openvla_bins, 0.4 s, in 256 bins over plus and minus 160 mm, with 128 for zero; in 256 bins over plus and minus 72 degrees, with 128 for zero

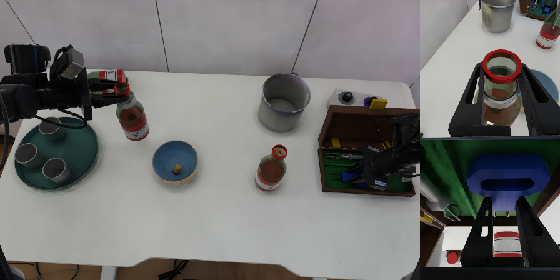R 374 95 822, -42 40 82, -7 88 -47, 23. L -195 -106 678, 92 -12 37, 30 82 -49, 34. Camera 790, 0 -48 -88

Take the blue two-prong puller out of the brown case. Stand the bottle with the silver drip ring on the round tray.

128 128 128 128 128 128 0 64 138 141 129 121 116 0
